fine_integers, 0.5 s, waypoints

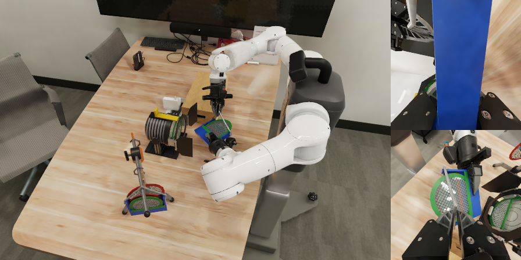R 337 -137 181, -13 42 -90, 86 50 11, 6. L 361 -38 114, 62 -73 -27, -37 3 -93, 21. Camera 182 810 1042, 19 -67 -71, -96 -27 0
33708,-13735,18121,-13581,-24314,-4421,610,36080,-3771,11434,-10711,20491,-17094,2059

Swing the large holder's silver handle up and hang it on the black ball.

30372,-16080,17082,-8689,-28471,-5889,0,36230,-3549,11321,-10745,20459,-17014,0
